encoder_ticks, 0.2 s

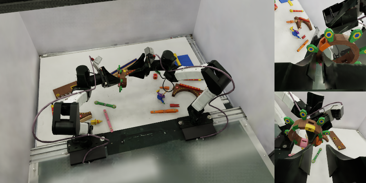R joints 36 75 36 53 -53 4, 214 14 287, 2 99 14, 99 -4 13, 32. L joints -15 62 27 30 64 -56, 202 81 245, 19 -98 -4, -48 -13 87, 12. Camera -595 162 1148, 61 -14 -78, -22 -98 0
2453,2904,2463,2647,1450,2093,32,1875,2758,2360,2390,2778,1412,12

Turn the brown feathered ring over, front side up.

2454,2916,2464,2637,1458,2086,32,1875,2758,2360,2390,2778,1412,0
